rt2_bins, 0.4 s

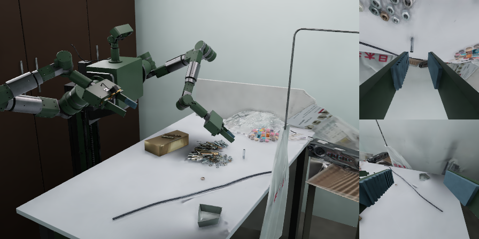R 294 -451 370, 90 2 -43, 1 -100 0, 86. L 580 51 95, 76 13 -64, -17 99 0, 32. Camera 944 -1676 829, -32 88 -34, 94 34 0

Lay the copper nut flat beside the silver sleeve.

0 167 166 78 125 157 137 0 116 184 167 128 128 128 161
